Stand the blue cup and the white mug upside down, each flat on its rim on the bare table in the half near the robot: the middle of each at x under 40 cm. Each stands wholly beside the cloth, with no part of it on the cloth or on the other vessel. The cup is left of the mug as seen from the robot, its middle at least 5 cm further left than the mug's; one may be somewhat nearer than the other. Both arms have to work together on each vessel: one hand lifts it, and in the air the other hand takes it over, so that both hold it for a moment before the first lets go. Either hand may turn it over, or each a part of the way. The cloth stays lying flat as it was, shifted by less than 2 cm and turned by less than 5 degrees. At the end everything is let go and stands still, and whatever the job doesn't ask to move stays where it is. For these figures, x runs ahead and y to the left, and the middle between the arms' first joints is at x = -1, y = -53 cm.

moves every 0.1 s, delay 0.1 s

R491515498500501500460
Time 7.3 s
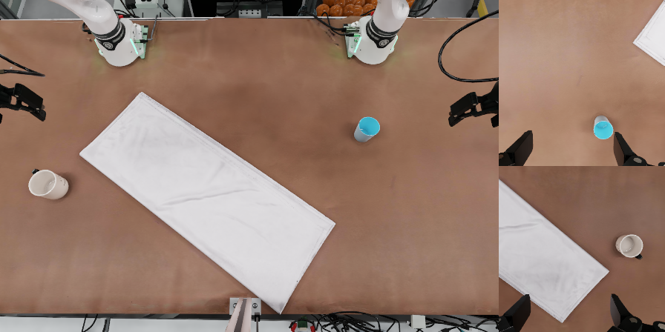C571 R372646329499600499400499493090e362596447 L620655326501600500400501505089e623595444

R481531495500503500460
R469550492500505500460
R459563492500506500474
R455569492501506499491
R454571492501506499500
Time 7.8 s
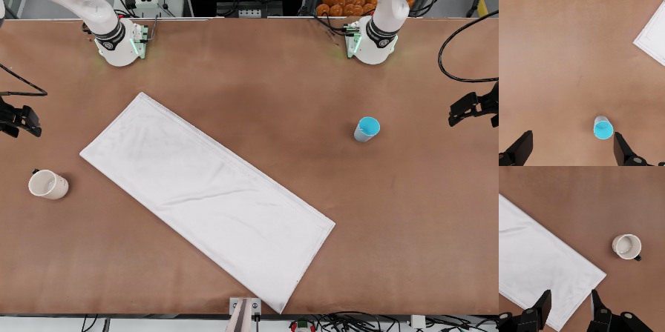C571 R364660327499600499400499499047e361596446 L620655326501600500400501505089e623595444

R456570492500506499500
R458569491500506499500
R459568491500506499500
R459567491500506498500
R460568490500506498500
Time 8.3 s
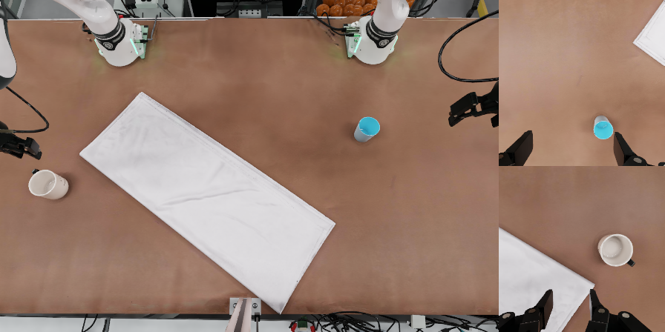C571 R346688324498600500400498508045e358598441 L620655326501600500400501505089e623595444

R461569490500506498500
R466569490499506497500
R470568490499506497500
R478561491499505497500
R484554493500504497500
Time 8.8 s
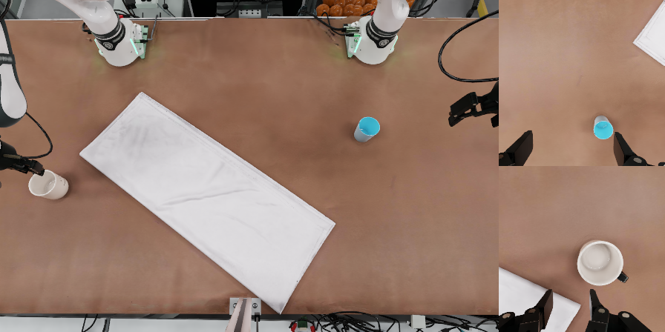C571 R331715321498600501401498516045e355603430 L620655326501600500400501505089e623595444

R492542494499502498500
R496533495
R500518496
R501507498
R501499499499501497500
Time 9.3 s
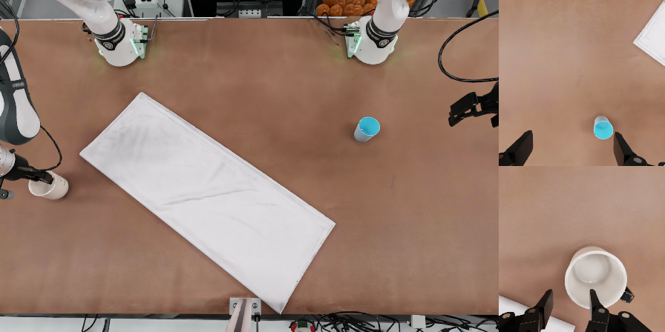C571 R328731320498600502402498519045e354608422 L620655326501600500400501505089e623595444

R502496499499501497500
R501496499
R500496499
R500496499
R500496500
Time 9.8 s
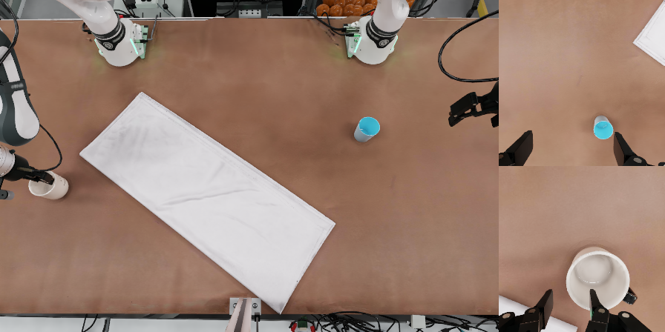C571 R328731319500600501402500520045e353608421 L620655326501600500400501505089e623595444

R500497500
R501498501
hold
hold
hold
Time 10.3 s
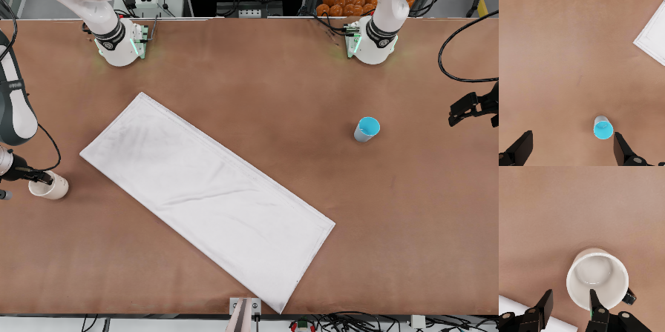C571 R328730319500600500402500520045e353608422 L620655326501600500400501505089e623595444

R501501502
R501501502
R501501502
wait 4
R503512499
R506524497
R506536496
R505546493
R503547491
R501544491
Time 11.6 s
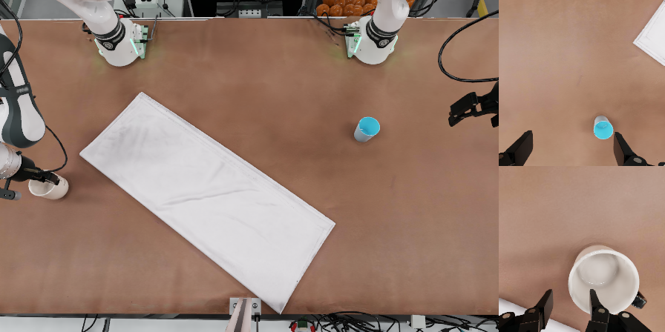C571 R330738320501600502402501520045e353610419 L620655326501600500400501505089e623595444

R500533491
R500524491
R500514491
R500508491
R501505491
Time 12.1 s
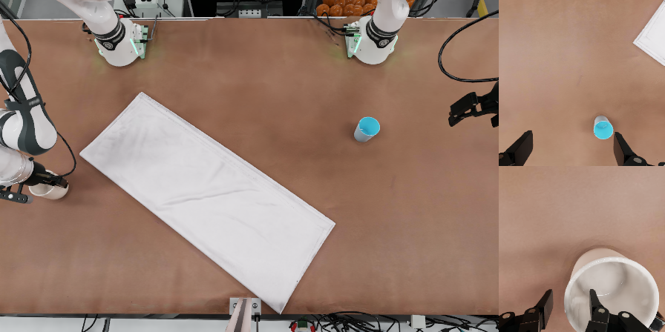C571 R330747321501600502402500520045e353614414 L620655326501600500400501505089e623595444

R501505491
R500505492498499500460
R500505494499499500460
R499504496500500500460
R499502497500500500474
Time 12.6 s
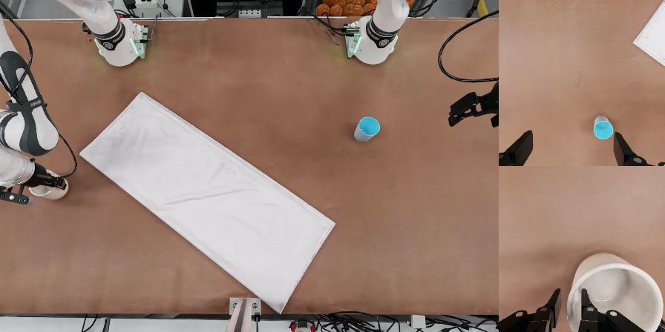C571 R330748319501600501402500519018e353614414 L620655326501600500400501505089e623595444

R499500498500500500490
R500502501500500500492
R500502501501500500492
R500502502501500500492
R500502502
R500502502
R500502502
R500502502
R500502502
R500502502
R500502502
R500502502
R500502502
R500502502
R500502502
R500502502
R500484502500500499492 L483506505498502504460
R501466502500500497492 L466512509496504508460
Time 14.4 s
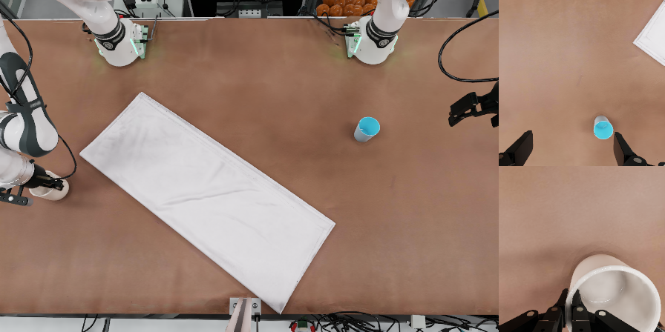C571 R330748318500600500402500519008e353615413 L620655326501600500400501505089e623595444

R506442503500499490492 L443520516492508515461
R512418505498498484492 L429525524489511519480
R523404510497497479492 L424526532487512521500
R531399516496497477492 L424525538486512522500
R546409524496497477492 L425525539485512523500
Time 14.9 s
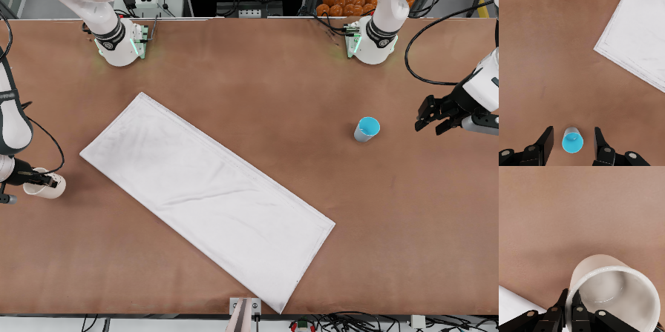C571 R334732317518598500403517518008e351610419 L598663328481598492403482516049e623593452

R557422528496497477492 L426525539485512523500
R567439532496496477492 L427526537485512522500
R572452537496496477492 L427526535486512522500
R574461540497497477492 L427526534486512522500
R574465542497498477492 L427525532486511522500
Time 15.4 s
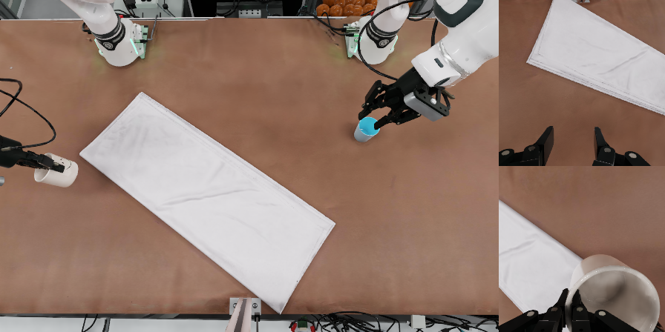C571 R358709323549587497414549512008e352602432 L567673339450585483416459536049e624592465

R574465543497498477492 L428524531486511522500
R573465543497498478492 L430523530486511521500
R573464544497498478492 L431523528486511521500
R574464543497498478492 L431525524486511521500
R575464543497497477492 L430528520486511520500
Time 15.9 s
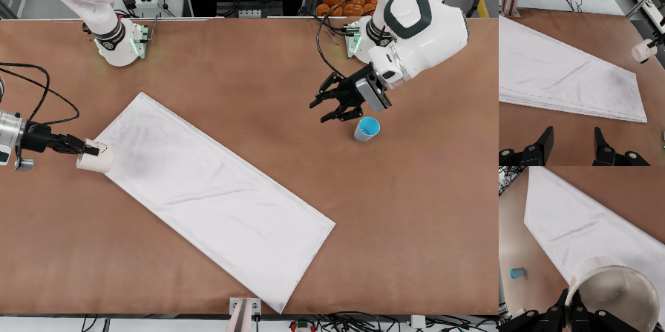C571 R387700332575566496434575507008e355599439 L537682351424562481440443556049e624592464

R575464543497497477492 L429530517487511520500
R574465543497497477492 L427530516487511520500
R573466543497498478492 L424527514487511521500
R573466543497498478492 L422523510487511522500
R573466543498498477492 L418522508486511522500
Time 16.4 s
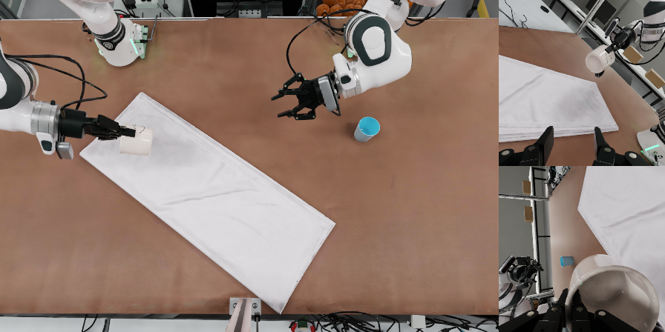C571 R414691341591542497459591501008e359597443 L513692361409538485464440571049e616593453

R570466542498497478492 L418520505487510521500
R567467541498497478492 L418519503487510520500
R558470537498498481492 L425514499489508517500
R551473533498498483492 L432510496491506515500
R539479527499498488492 L444504493494503511500
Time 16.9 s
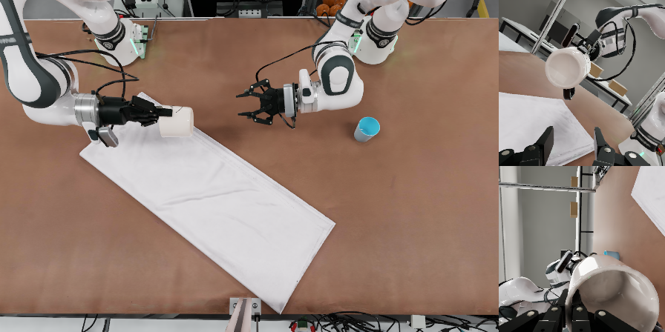C571 R443681352599512499488599497008e363597444 L485699368401510497492446584049e600602434

R531482523500498491492 L454500492495501507500
R518487516500499494492 L470496493497500504500
R508490512501499496492 L482494494498499503500
R502492510 L491494495498499502500
R499493509 L495495496
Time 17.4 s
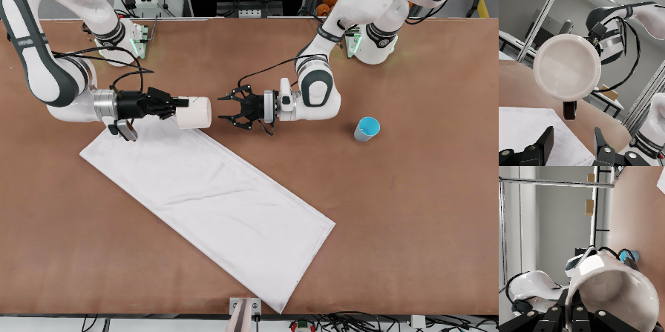C571 R455677357600501500499600495008e365597444 L470701367400502501500449586049e591610425

R499492509 L496496497
R499492509 L496497497
R499493508 L496497498
R498495507 L497498499
R498496506 L498500500
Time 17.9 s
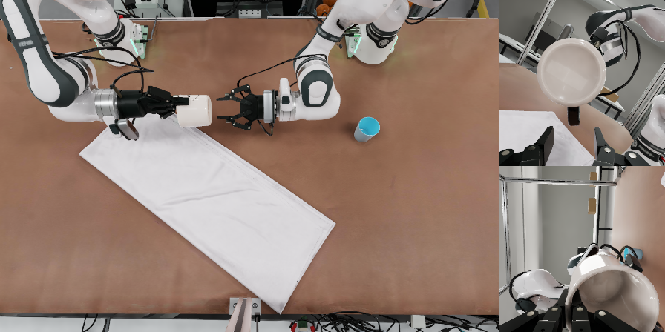C571 R455676358600499501501600496008e365597444 L470700366400501500500450587049e591610425

R498496504
R499496504
R500496503
R501498502
hold
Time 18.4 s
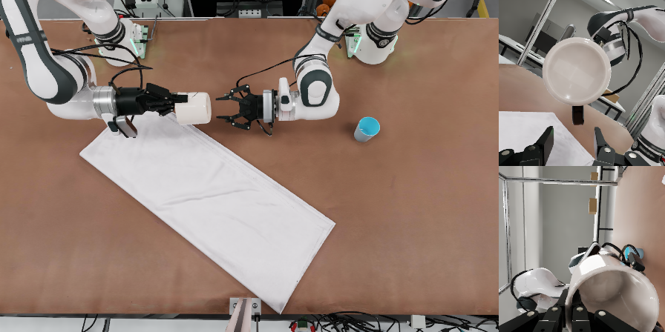C571 R454675359600499501501600495008e365597446 L469700367400500500500450587049e591610425

R501502498
R500502497
R500502497
R501502497
R501502498
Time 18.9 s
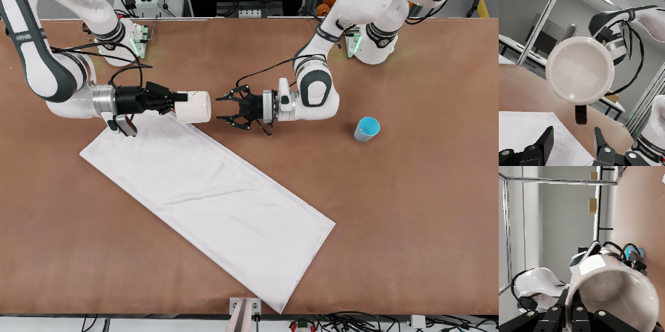C571 R454675360600499501501600495008e365596446 L469700366400500500500450587049e591610425

R501502498
R501502498
R501501498
R501501498
R501501499
R501501499
R501501499 L488496500501500500500
R501501498 L477492501502499500500
R501501498 L463492501503499500500
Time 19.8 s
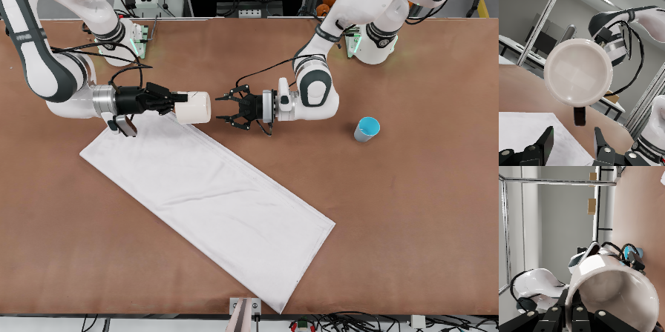C571 R454675359600500501500600496008e365596446 L468700366400500500500451587049e590611425

R501501498 L454495501505500500500
L455499499505500499500
L459503496504500499500
L470505494503500499500
L479504494
